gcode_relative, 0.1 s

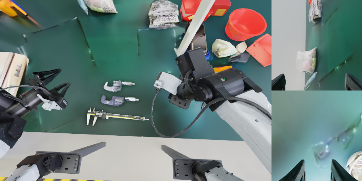R 296 -187 153, 23 10 -97, 90 -39 18, 32. L 326 249 198, 78 -57 -26, -32 -2 -95, 72. Camera 147 -50 624, 31 3 -95, 4 -100 -2

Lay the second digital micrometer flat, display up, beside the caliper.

T1 G91 G1 X-0.3 Y-2.4 Z0.8 A0.1 B-0.2 C-0.3 S33.7
T2 G91 G1 X0.0 Y0.0 Z0.0 A0.0 B0.0 C0.0 S72.5
